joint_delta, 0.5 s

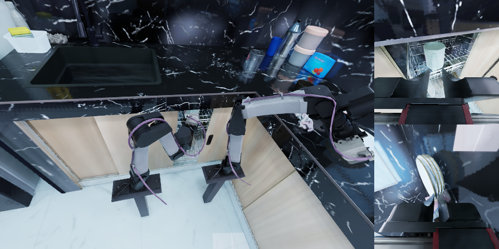R joints -122 74 105 -65 -9 84, -118 -536 51, -30 -78 -56, 21 52 -83, 8. L joints -70 97 25 85 -46 11, 249 -79 -187, 91 -38 16, -39 -92 -1, 33. Camera -331 150 416, 65 -24 -72, -22 -97 11

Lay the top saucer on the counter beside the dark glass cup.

R494559649406492494492 L500500500500500500501
